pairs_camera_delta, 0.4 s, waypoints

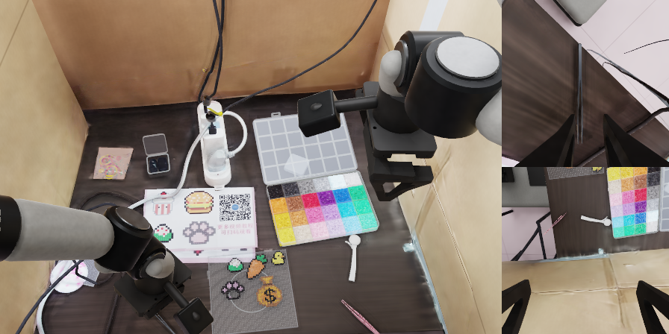R 161 -4 610, 0 60 80, 1 -80 60, 89. L -160 230 802, -16 70 70, -67 45 -60, 24. Camera 827, 0 -57 -82

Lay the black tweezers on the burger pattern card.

L: position x=+6 y=+6 z=+6 rotation rx=+0.1 ry=+0.0 rz=+1.1 grip=-1
